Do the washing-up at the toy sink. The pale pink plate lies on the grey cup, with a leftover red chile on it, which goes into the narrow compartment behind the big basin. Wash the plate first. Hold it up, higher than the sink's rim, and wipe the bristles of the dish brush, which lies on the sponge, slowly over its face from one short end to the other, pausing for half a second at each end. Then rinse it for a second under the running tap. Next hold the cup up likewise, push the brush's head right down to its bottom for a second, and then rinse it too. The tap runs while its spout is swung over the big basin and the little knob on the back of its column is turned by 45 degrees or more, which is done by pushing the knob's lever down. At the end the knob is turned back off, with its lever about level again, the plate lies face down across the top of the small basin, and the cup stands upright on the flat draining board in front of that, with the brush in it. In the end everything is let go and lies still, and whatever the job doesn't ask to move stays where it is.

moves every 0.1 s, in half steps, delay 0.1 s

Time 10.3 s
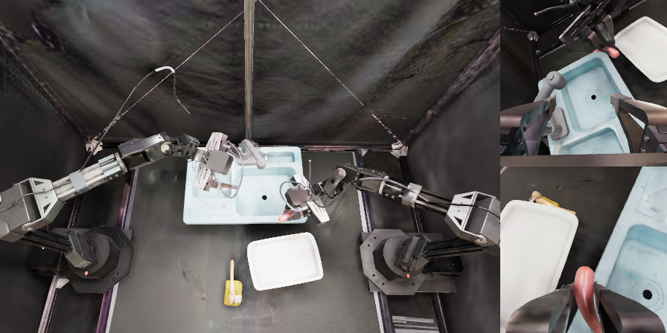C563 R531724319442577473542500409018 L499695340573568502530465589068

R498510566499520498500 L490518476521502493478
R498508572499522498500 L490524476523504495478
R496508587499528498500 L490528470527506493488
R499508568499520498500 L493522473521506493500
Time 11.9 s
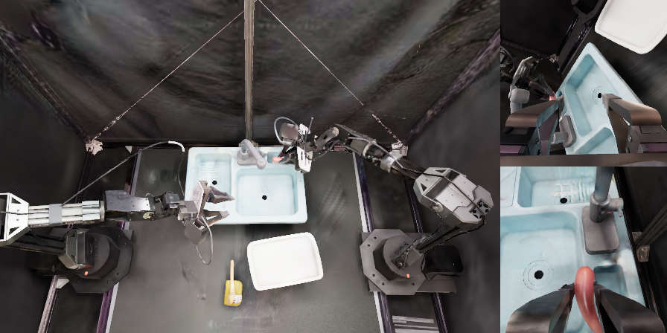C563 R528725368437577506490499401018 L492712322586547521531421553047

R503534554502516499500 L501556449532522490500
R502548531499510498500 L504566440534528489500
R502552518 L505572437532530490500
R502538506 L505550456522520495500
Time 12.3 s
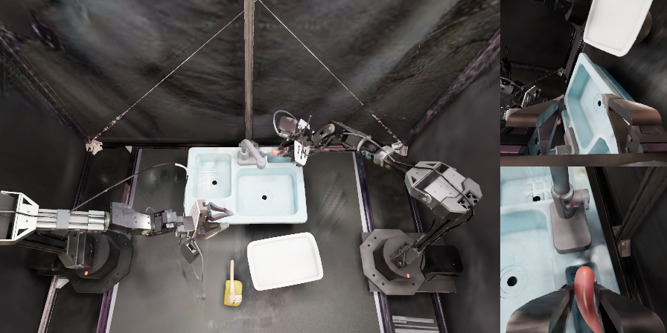C563 R528730376437577511482499402018 L492721314591537518530410532047

R504532501 L509550455519522494500
R505530496 L511558448521524493500
R508526498 L508552453517522495500
R508520498 L509546455513522494500
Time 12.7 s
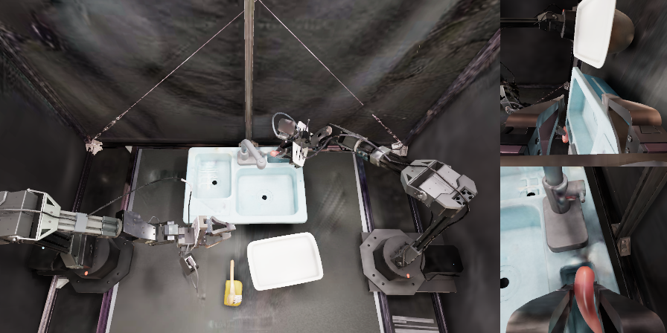C563 R527734377437577512481500402018 L494729308595530511528405516047

R508516498 L510546459511520494500
R506512498 L509542463509518495500
R506512498 L508538466507516496500
R508512498 L505532469506514498500
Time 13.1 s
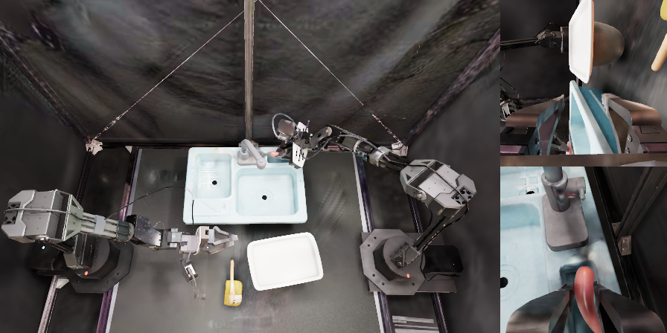C563 R527735377437577512481499402018 L496735303597525504524403507047

R506512498 L502524474504510499500
R506508498 L503520476502510499500
R504506499 L503522478501510497500
R502502499 L503522478501510497500
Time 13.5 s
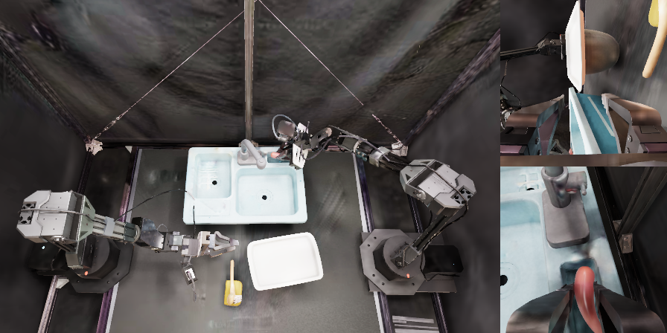C563 R528736376438577511481499402018 L496738300597523500523403503047

R502500499 L506518479501508497500
L506518479501508497500
L505514482500508500500
L503508484500506500500
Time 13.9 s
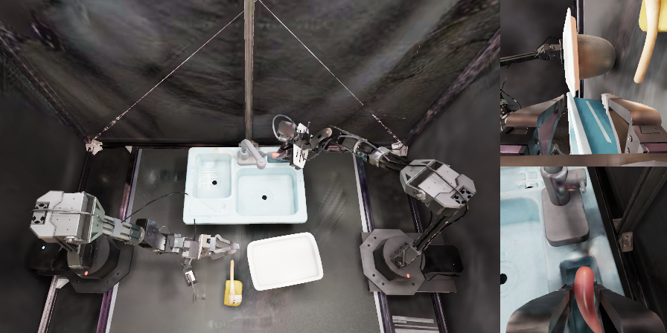C563 R528736376438578511481499402018 L497740298598521498521402501047

L503504489
L503506491
L503506491
L503504491
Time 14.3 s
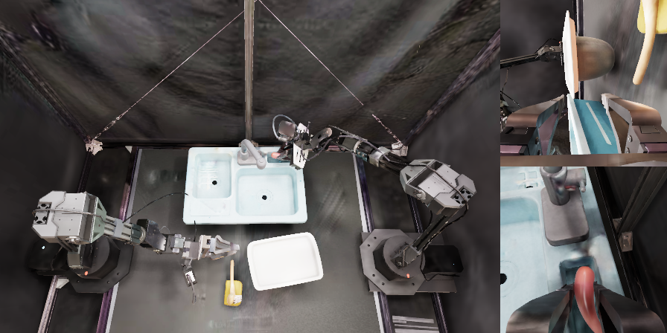C563 R528736376438578511481499402018 L497741298598521497521402500047

L501504491
L502502493
L501500496
hold
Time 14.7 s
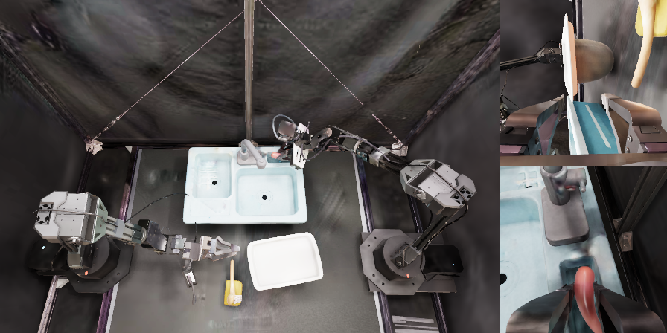C563 R528736376438578511481499402018 L497741297598521496521402500047

hold
hold
hold
R498500501501500502514 L512500498
R497498499501500502510 L523500499
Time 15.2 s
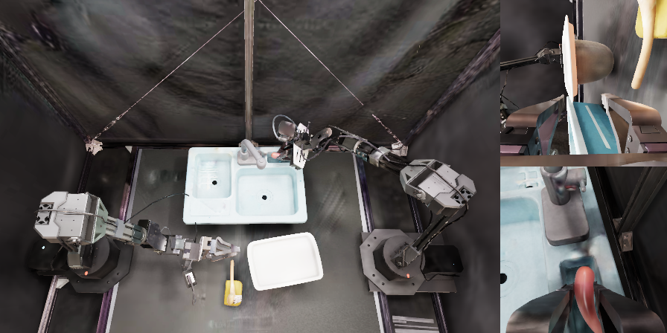C563 R528736376438578511481499402020 L497741297598521495521402500047

R500498500500500500505 L544500501
L559502500
R500486500 L565502500
R498470501 L565502500
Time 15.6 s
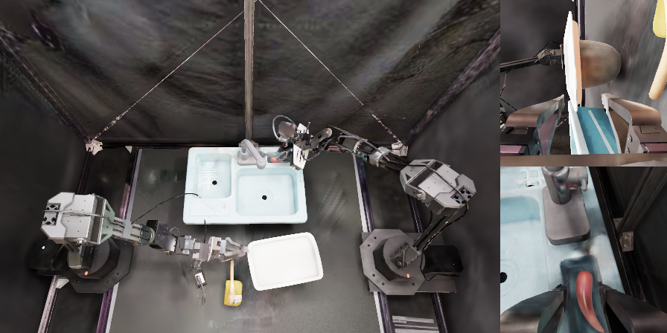C563 R528737376438578511482499402028 L505741296598521495521402500047

R495448504505496503500 L549502501
R494428506509492503500 L534502502
R490440507518482505500 L519500500
R485458507525472505500 L509500501
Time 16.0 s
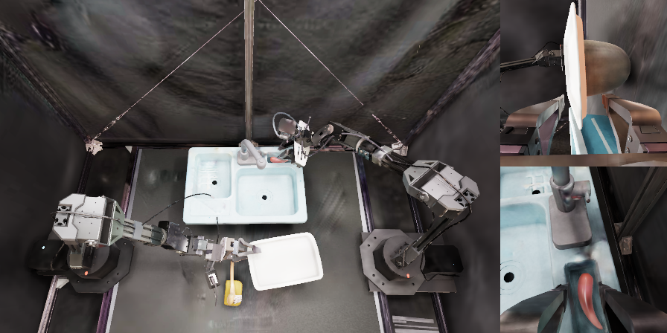C563 R528731375438578510485501401028 L513741296598521495521402500047

R481470506528468504473
R481472506528466504473
R481476506528466504486 L501500504498500501473
R481482506527466504500 L501500502498500501473
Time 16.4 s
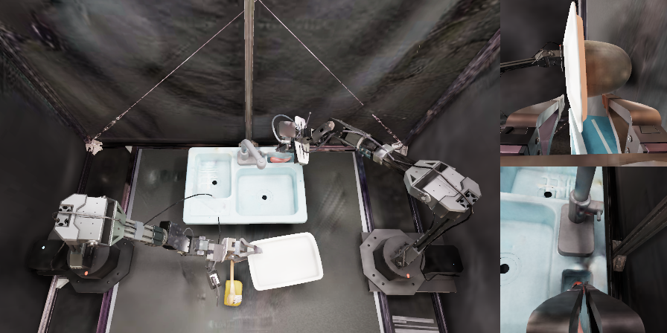C563 R526727376435576510506517402000 L514741296598521495521402500041

R481486506527466504500 L501498504500500500465
R481488506524466503500 L499498503500500500478
R481488506524466503500 L501498502500500500492
R480488504524468503500
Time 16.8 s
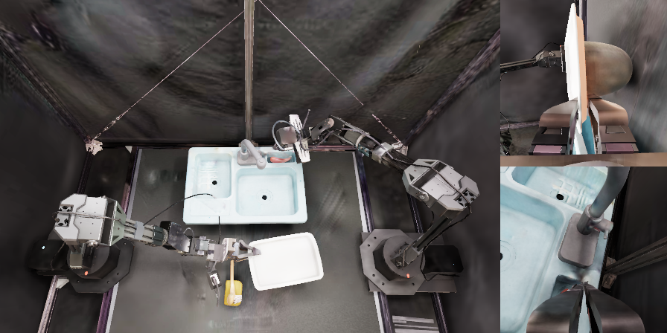C563 R524725375432573507527534410000 L514741296598521495521402501004

R480488504524468503500 L499488503
R481490506526466502500 L497478503
R481490506526466502500 L499452503
R480490504524466503500 L499430503
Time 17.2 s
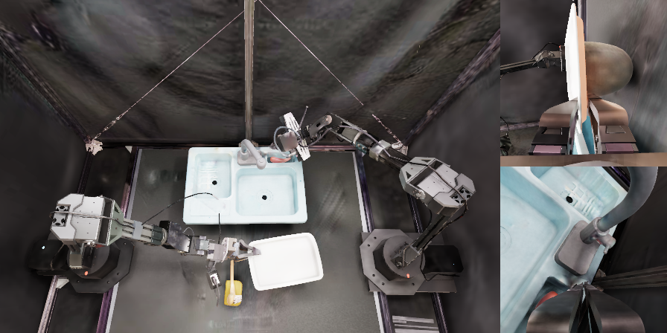C563 R521724375430572504545548425000 L514740295597522494522403500004

R482490504524466503500 L499430503
R483488505524466503500 L501440504
R482488504524468503500 L501462502
R482490504524468503500 L503474503
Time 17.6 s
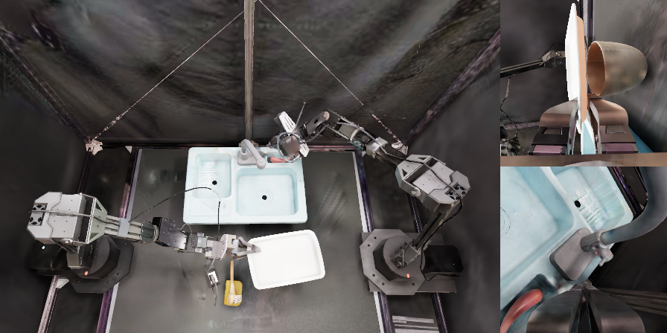C563 R519722375429570500559560446000 L514731296597523494523403500004

R482490504526466502500 L503482503
R482490504524466503500 L505484503
R483488505523466501500 L503484503
R483490505523466501500 L505484503
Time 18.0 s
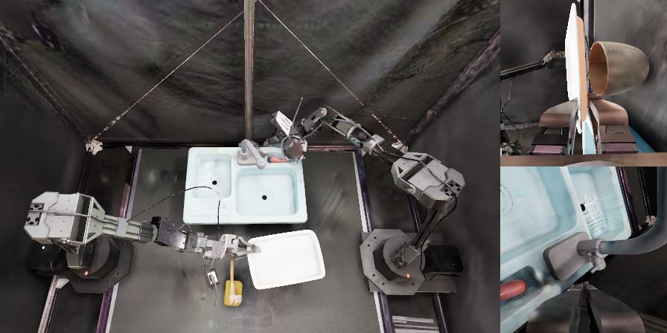C563 R517721376428570496567567470000 L514730295597523494523403500004

R482490504525466500500 L503488503
R482490502526466502500 L503492503
R479496498523468501500 L501496502
R474498498520470502500 L500496500
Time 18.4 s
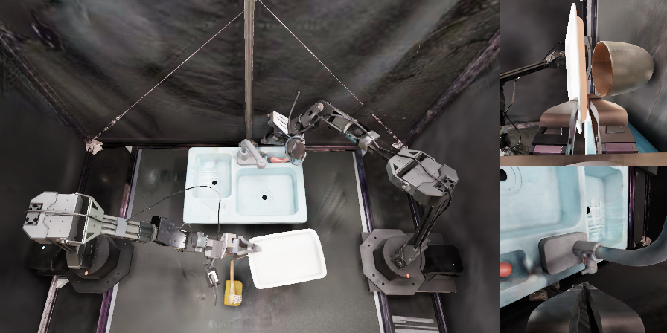C563 R516720377429570493571571496000 L514729296597522494522402500004

R470504497513480500500
R472508496506490500500
R475510495
R478510497
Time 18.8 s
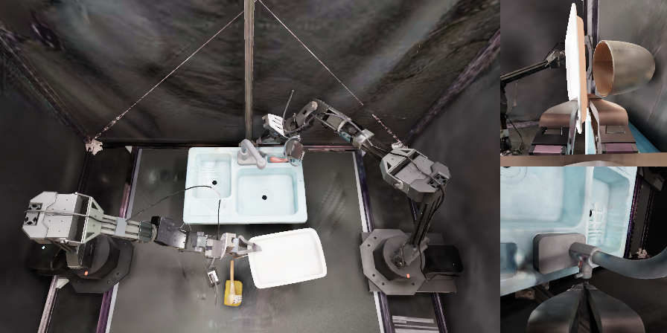C563 R512721377430571490570571508000 L514729296598521495522402501004

R480504498
R481506500
R480506498
R482506497
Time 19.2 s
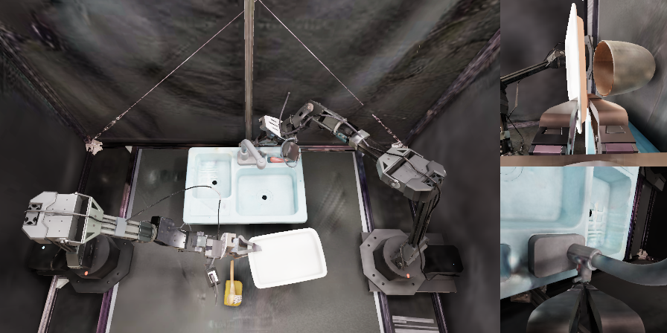C563 R510723377430571490570571509000 L514728296598521495521402501004

R487502498
R491498499
R494496500
R493498498
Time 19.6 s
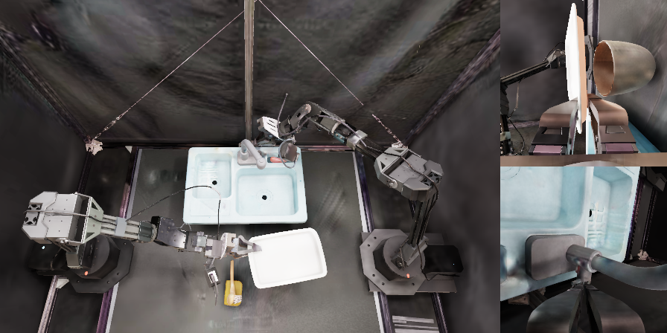C563 R509724377430571490570571509000 L514728296598521495521402501004

R492496496
R495498497
R496500499
hold
hold
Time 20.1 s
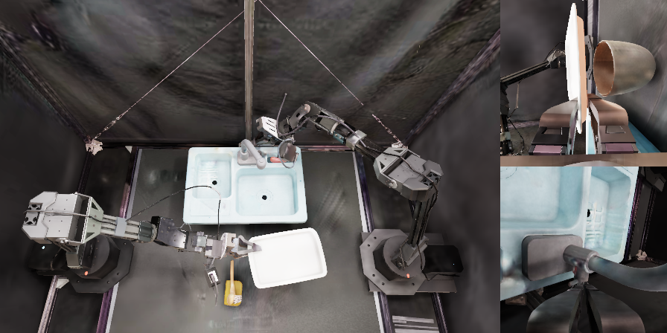C563 R508724377430571490570571509000 L514728296598521495521402501004

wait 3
R499504498
R499510498
R499518498
R501528496
R503534495
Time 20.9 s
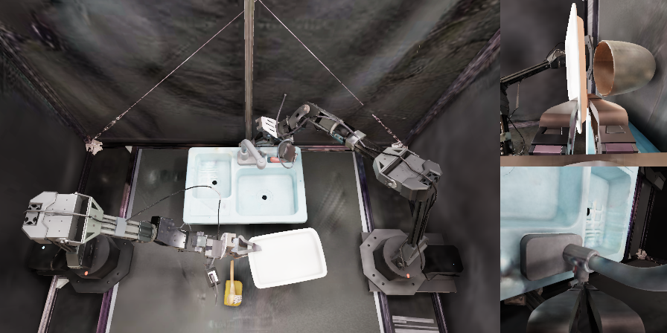C563 R508725377429570491570571509000 L514728296598521495521402501004

R503534495
R503526495
R503524495
R503524497
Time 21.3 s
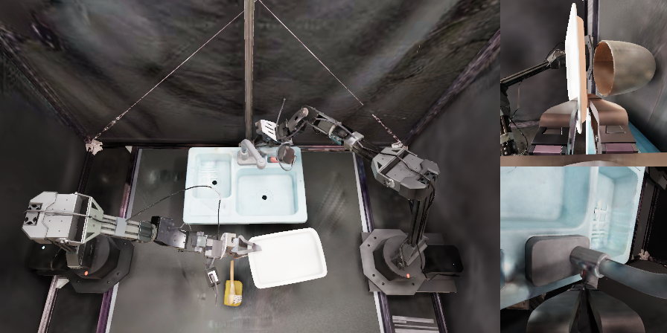C563 R508728377429570491569571509000 L514728296598521495521402501004

R502526493
R503524495
R500526494
R500526494
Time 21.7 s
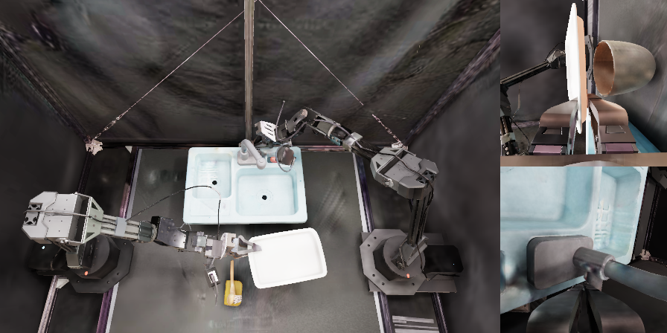C563 R507730377429570491569571509000 L514728296598521495521402501004

R503522495
R502516493
R504514492
R504512492
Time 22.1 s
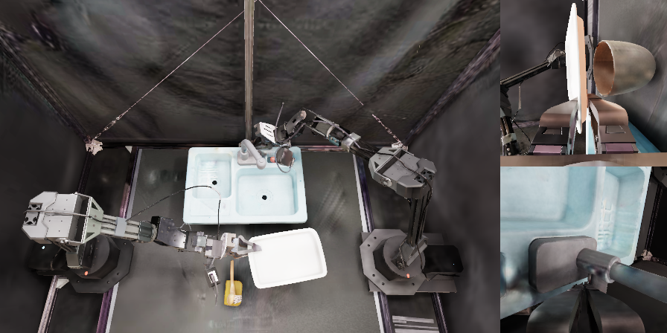C563 R507732377429570491570571509000 L514728296598521495521402501004

R503508495
R501504496
hold
hold
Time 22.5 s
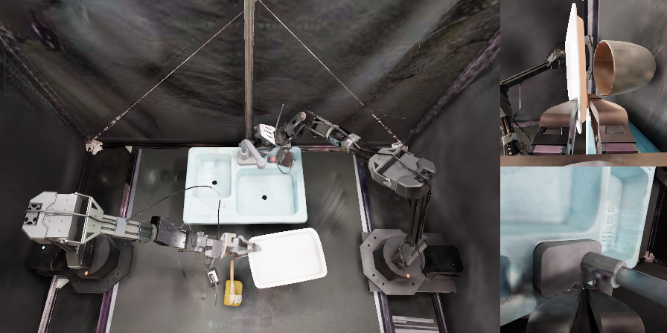C563 R507733376430571491570571509000 L514728296598521495521402501004

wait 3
R506492500 L491498490
R511486503 L479494481500504500497
R525472500 L461490462499510498497
R538456500 L448486447499514498497
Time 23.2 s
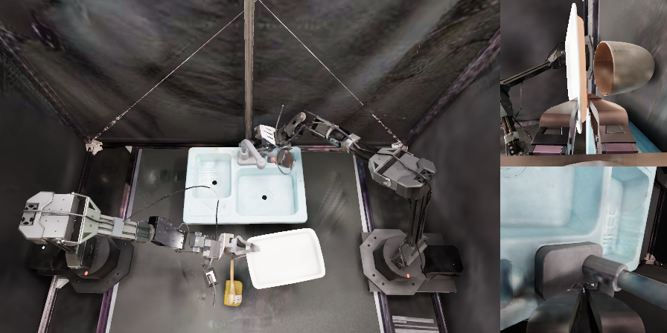C563 R508734375430571489570570509000 L512728295598521494521402500004

R537450503 L453490450498512501497
R546456485503500501500 L450490449498512501497
R556464465 L445492446498512501497
R551466463502500499500 L448494449498512501497
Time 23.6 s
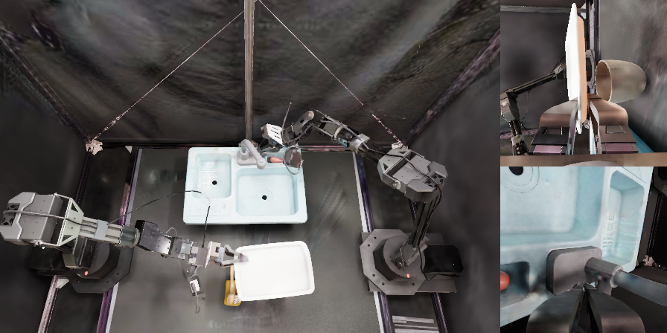C563 R514729372431571488571570509000 L503724287597519487519402499004

R551468456501502497500 L451494451498512501497
R551474448 L452496455499512503497
R552478439499502496500 L451496451499512503497
R537482459 L464504465499508504497
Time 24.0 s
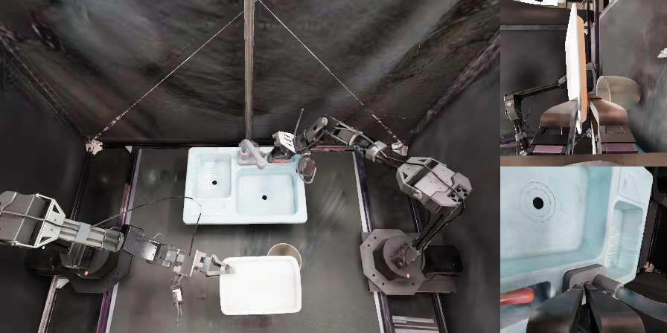C563 R522726363432573488572569509000 L495721278596518480518402498004

R532484454498502494500 L464504465499508503497
R534484441498502492500 L458504461501510504497
R536482428498500492500 L452500455501512502497
R525486448 L464504467501508504497
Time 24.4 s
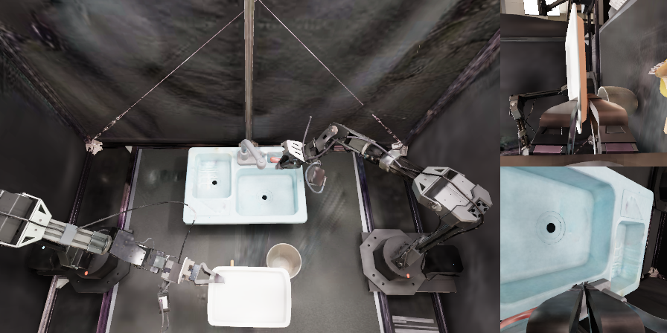C563 R528724354435575487575566508000 L488719272595517475517402497004

R521490447496500493540 L465506469501508504497
R520490437492500488540 L459506465499508504497
R519490422493500485530 L452504455499512504497
R512492446497498490510 L468508466501508504497
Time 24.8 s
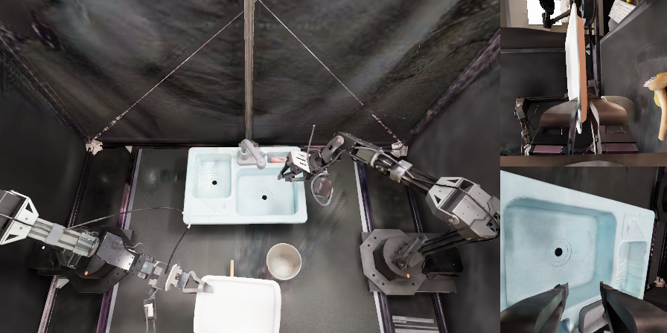C563 R532722343439578484578562505035 L481717266594516470516401496004

R504496446494498489500 L479512480502504506497
R499502437491500484500 L482512485502504506497
R493504420489498480500 L479512481500504506497
R494500443493498485500 L487514485501504504497
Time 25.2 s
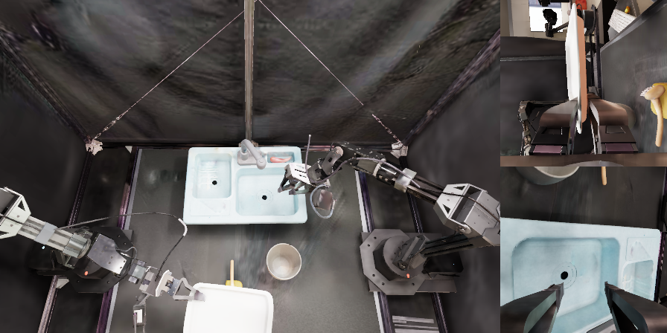C563 R532721332446581480583556503040 L477716262593516466516401496004

R486508450493498483500 L493516492
R475512449492500482500 L497516497
R460516435491498478500 L499518498
R471512457493498485500 L499516498
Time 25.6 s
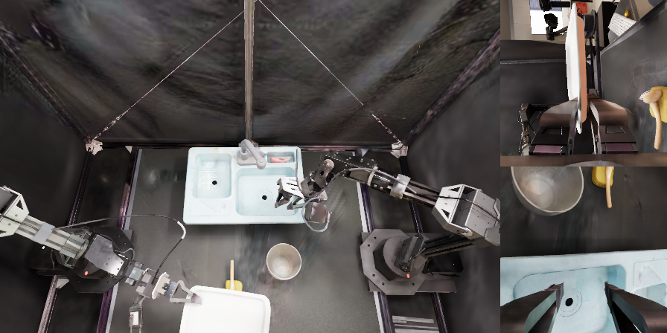C563 R529723321455586475588547501040 L476715261592516465516401496004

R466516465493498485500 L500516500
R457524465492500482500 L499514498
R446528450489498478500 L500510500
R463520463493498483500 L499504498
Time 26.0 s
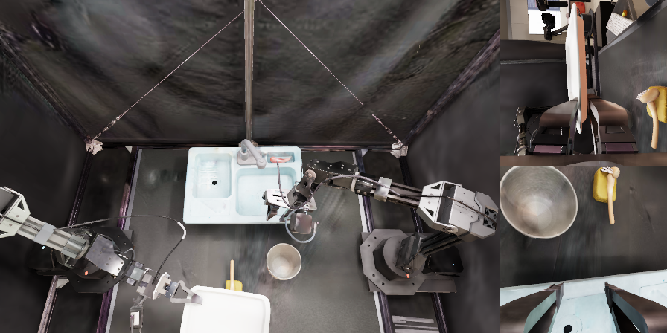C563 R523726312465588469593537499040 L476717261592517465517402495004

R459524471493498485500
R451530472493500483500
R442538462489500480500
R459524471493498485500
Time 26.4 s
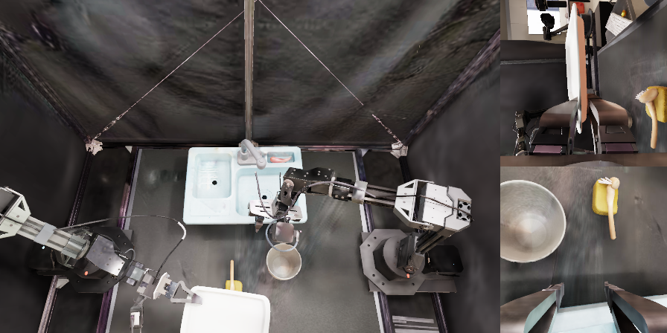C563 R516731306475590464597526498040 L476717261592518465517402495004

R458526474493498485500
R450530476491500484500
R442540468490498482500
R459526477494498489500
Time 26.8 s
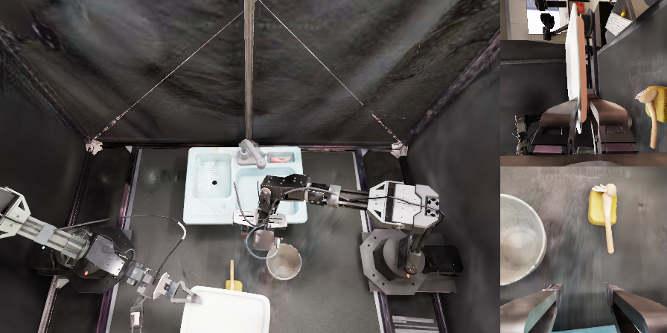C563 R508737300485590458599515498040 L476717261592518465517402495004

R460522479495498491500
R459522484494500489500
R460526481494500489500
R465520482493500492500
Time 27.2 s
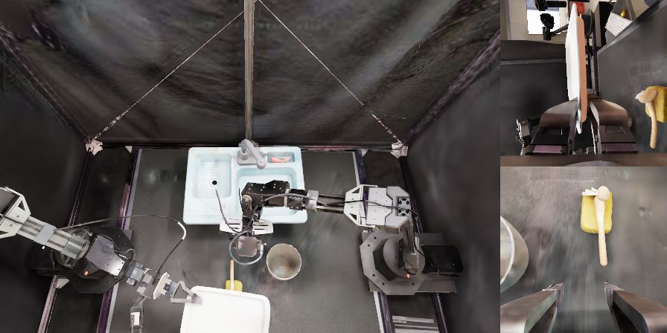C563 R501743296493589455600507498040 L476717261592518465517402495004

R470514486496500493500
R477508493
R481504493497500499500
R482502495497500499500
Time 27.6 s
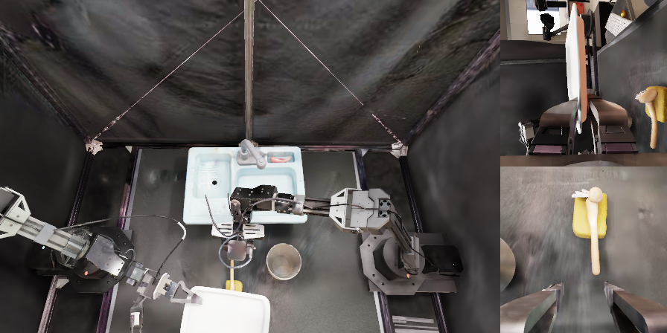C563 R497747294497588452600502498040 L476717260592518465517402495004

R482502495
R484500495497500499500
R484500495
R484498497497500499500
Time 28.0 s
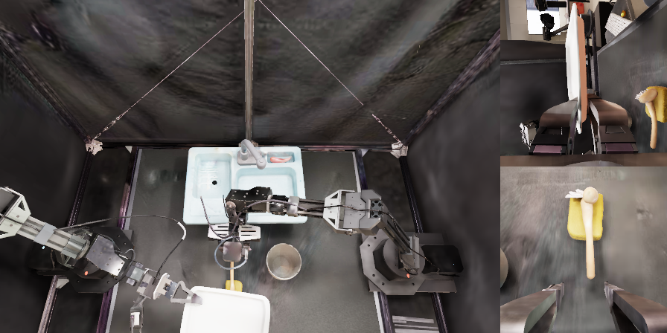C563 R495749292499587451600500499040 L476717260592518465517402495004

R489496497
R492492501
R494490502
R494490502
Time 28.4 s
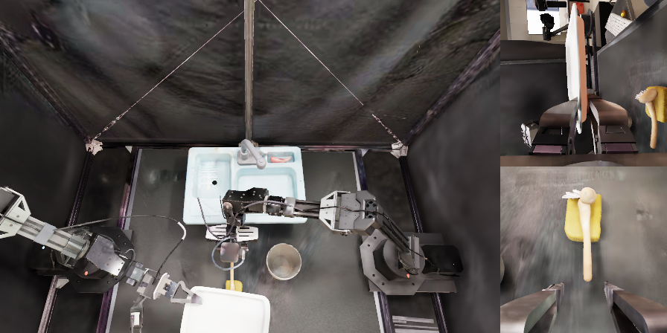C563 R494750292501587450600498499040 L476717260592518465517402495004

R494490502
R494490500
R494492502
R498494501
hold
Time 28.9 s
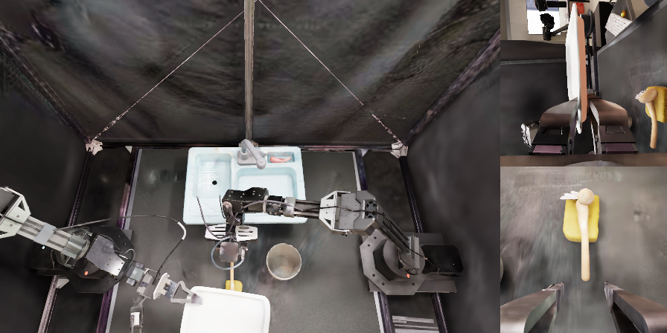C563 R494749292500587450600499499040 L476717260592518465517402495004

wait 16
R499506498
R498514492
R498532482
R502552474
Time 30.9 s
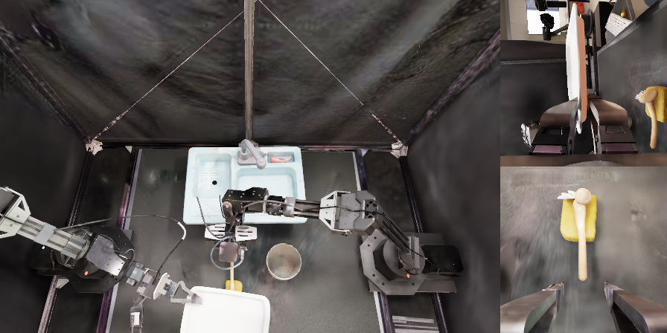C563 R493750292498587450600501498040 L476717261592518465517402495004

R507556468
R508554472
R510546478
R510540484500498494500
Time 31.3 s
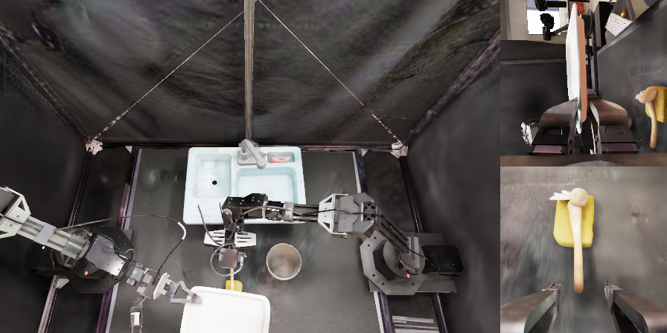C563 R492754289497587451600502498040 L476717261592518465517402495004

R512532490500500494500
R512528490500498494500
R512526492500498494500
R512524492500498494500
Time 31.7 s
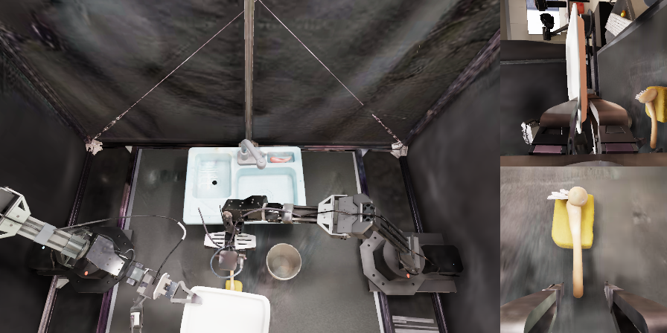C563 R492756288497587451600502498040 L476717261592518465517402495004

R510524493498498494476
R512524492498498494476
R508520493501498496486
R504510494
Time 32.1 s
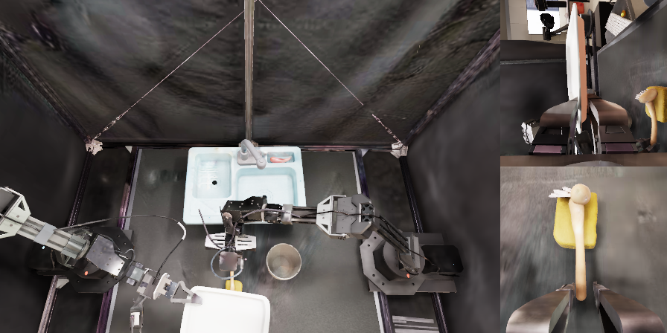C563 R493758287499587451600500498017 L476717261592518465517402495004

R502506499
R503504501
hold
R501500502500500500484
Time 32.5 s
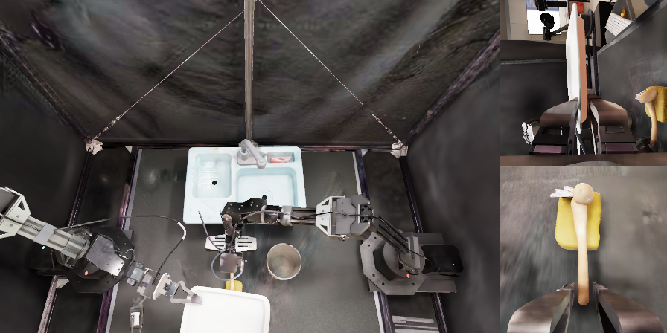C563 R493759287500587451600500499017 L476717261592518465517402495004

R499500503500500500484
R499498503500500500493
R501498502500500500493
R499498503500500500494
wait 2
R498486501
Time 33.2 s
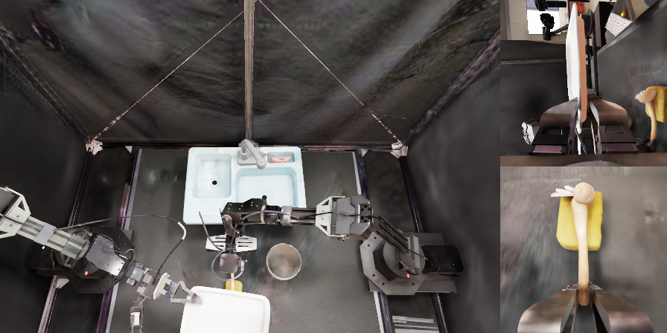C563 R494759287500587451600499499008 L476717261592518465517402495004

R496472501
R498446501
R497422499
R494416502
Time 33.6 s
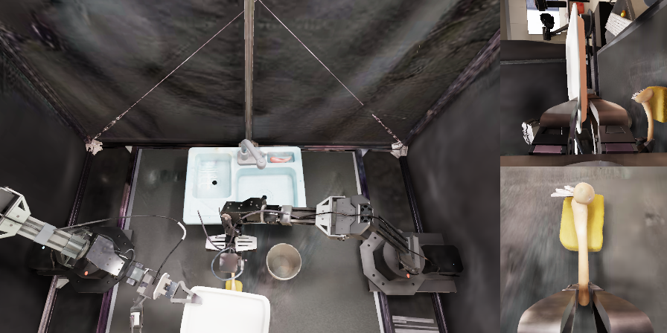C563 R494756287502587451600497499008 L476717261592518465517402495004

R494424502500502506494
R496450501
R496466501
R494474502
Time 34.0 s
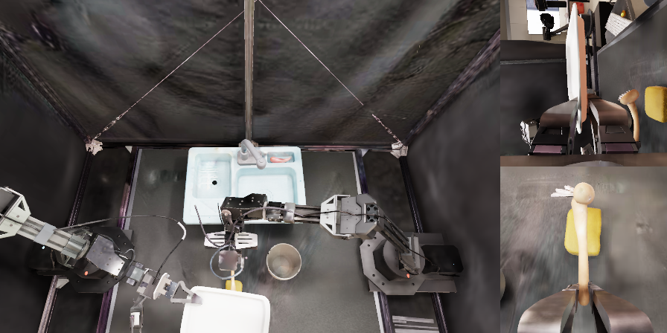C563 R494749287502587450600497499008 L476717261592518465517402495004

R494474500
R494474500
R494476500
R496480499
R498488501
